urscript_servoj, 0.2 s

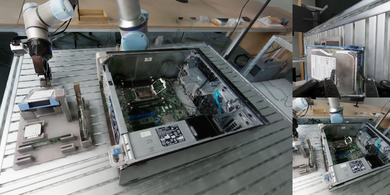R joints -19 -73 134 -124 -36 -214, 226 -422 41, 85 -1 -53, -53 1 -85, 46. Camera 724 -274 501, -57 35 -74, 35 92 17
servoj([-0.3265, -1.2670, 2.3362, -2.1687, -0.6239, -3.7277])
rq_move(123)

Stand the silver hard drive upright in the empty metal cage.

servoj([-0.3254, -1.2629, 2.3306, -2.1275, -0.5904, -3.7583])
